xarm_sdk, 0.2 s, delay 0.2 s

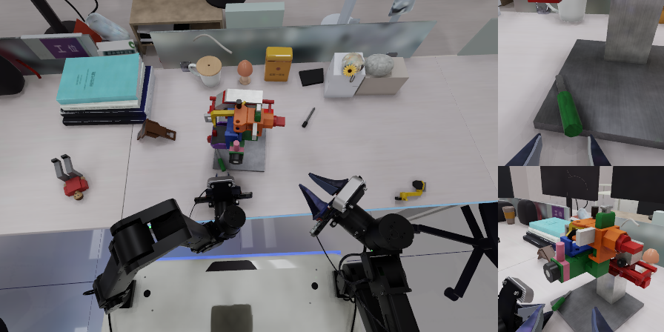R 219 -177 246, 70 71 1, 71 -70 -3, 34. L 320 33 32, 98 6 -20, 6 -100 0, 32. Camera 32 -29 793, 39 -3 -92, -4 -100 1
right.set_servo_cartesian([219.0, -176.9, 245.9, -77.4, -88.3, -57.4])
right.set_gripper_position(331)
left.set_servo_cartesian([320.0, 32.5, 31.8, 179.2, -78.7, 4.4])
left.set_gripper_position(307)

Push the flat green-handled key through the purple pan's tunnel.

right.set_servo_cartesian([219.0, -177.1, 246.1, -78.6, -88.3, -56.3])
right.set_gripper_position(337)
left.set_servo_cartesian([337.5, 30.6, 26.2, 181.6, -78.6, 1.3])
left.set_gripper_position(306)
